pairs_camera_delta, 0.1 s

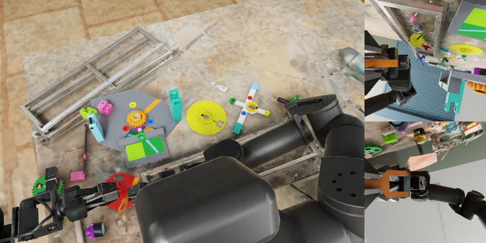R -130 195 721, -97 15 -20, 3 -71 -71, 14. L -188 190 725, 93 -24 29, 3 -71 -70, 28. Camera 877, 0 -52 -86

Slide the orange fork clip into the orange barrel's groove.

R: grip=-14 | L: position x=-4 y=+0 z=+0 rotation rx=+0.1 ry=-0.4 rz=+0.0 grip=+1
